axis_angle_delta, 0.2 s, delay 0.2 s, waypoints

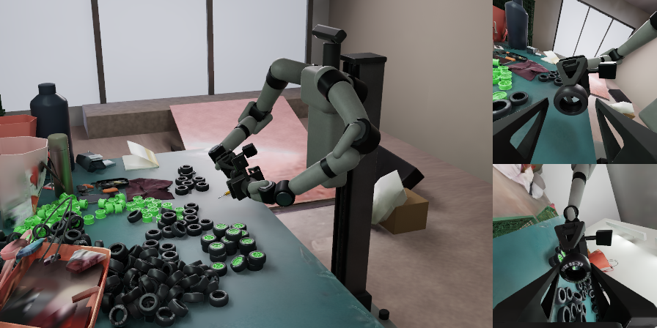R 338 40 152, 0 100 0, 51 0 86, 50. L 340 60 148, 1 -100 -1, -94 -2 35, 73. Camera 907 1704 827, -32 -88 -34, -94 34 0

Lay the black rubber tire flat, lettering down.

right position: 0.0 0.1 0.0; rotation: -0.97 -0.13 -0.19 0.7; gripper: 4.3
left position: 0.1 -0.4 0.3; rotation: 0.01 -0.94 -0.35 0.6; gripper: 4.3
